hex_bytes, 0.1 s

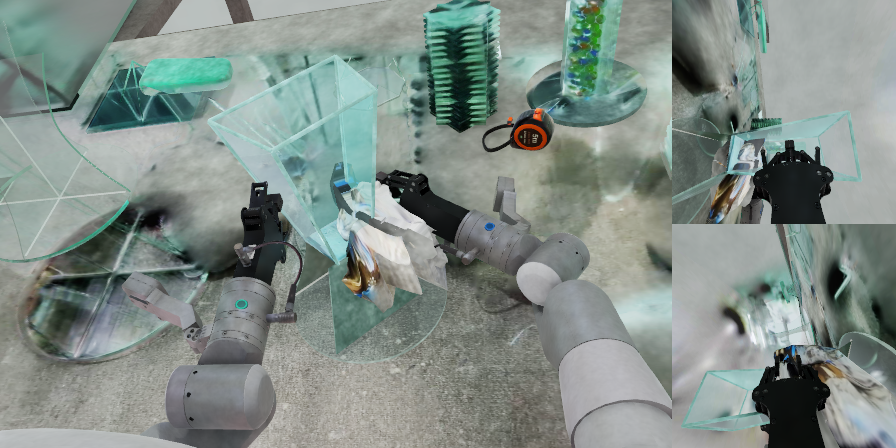R -50 577 614, -76 -6 65, -23 96 -18, 30. L -178 476 514, 12 1 99, -3 -100 1, 0. Camera 704, -15 71 69, 98 20 0

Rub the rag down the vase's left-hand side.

8008008007FC7FC806FFF800800800800800800FFF
